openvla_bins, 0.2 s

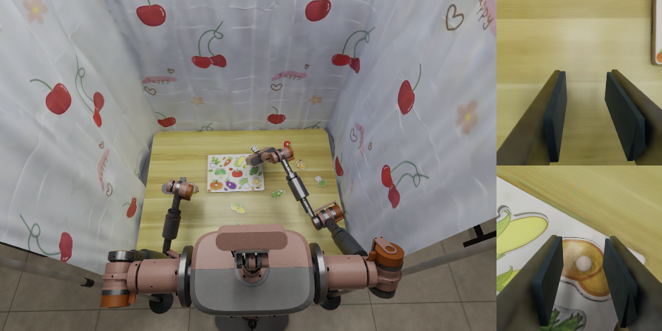R 29 -54 1547, -29 -7 95, 85 -47 22, 26. L -302 122 1406, 0 15 99, 100 -2 1, 25. Camera 1382, -1 -48 -88

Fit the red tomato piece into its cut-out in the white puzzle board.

127 129 128 128 128 128 86 128 128 128 128 128 128 85
